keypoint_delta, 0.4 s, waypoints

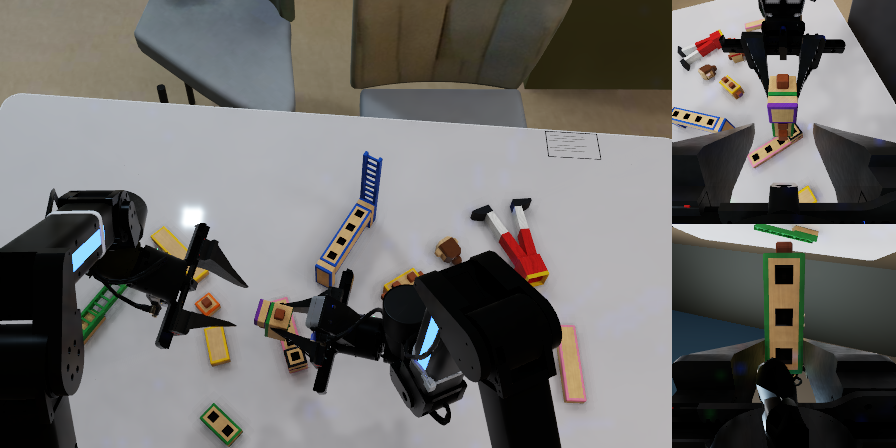R -68 838 334, -96 11 25, -24 14 -96, 31. L -132 803 343, 79 61 -10, -23 14 -96, 55. Camera 1023, 1 86 50, 100 -1 0

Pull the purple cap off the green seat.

R500500500492504470507496530 L527518498499501496501500504
